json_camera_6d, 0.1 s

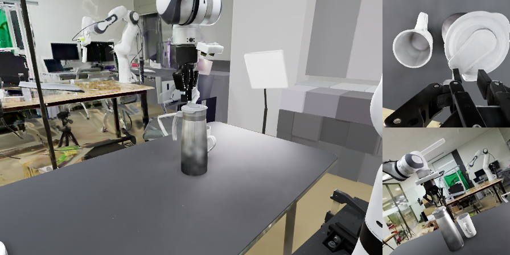R -16 -101 813, -1 95 31, -46 27 -85, 28. Camera 420, 0 -95 -32
{"arm": {"position": [-0.016, -0.101, 0.813], "rotation": [0.887, 0.148, -0.438, -0.462, 0.267, -0.846], "gripper": 0.028}}

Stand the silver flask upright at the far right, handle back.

{"arm": {"position": [-0.052, -0.102, 0.816], "rotation": [0.891, 0.142, -0.432, -0.453, 0.212, -0.866], "gripper": 0.062}}
